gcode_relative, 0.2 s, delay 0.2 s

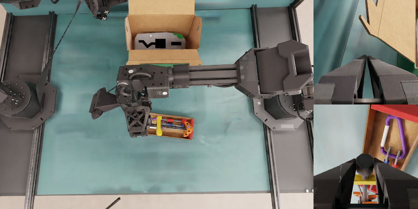R -85 32 108, -40 -20 -89, 91 -1 -41, 18. L 312 110 173, 20 -88 -44, -98 -21 -1, 0. Camera -137 12 681, 19 -2 -98, 0 -100 2

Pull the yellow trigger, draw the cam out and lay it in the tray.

T1 G91 G1 X0.2 Y-2.1 Z-1.1 A-0.4 B-0.3 C-0.2 S0.0
T2 G91 G1 X-0.1 Y0.1 Z2.9 A-0.3 B-0.4 C0.1 S0.0
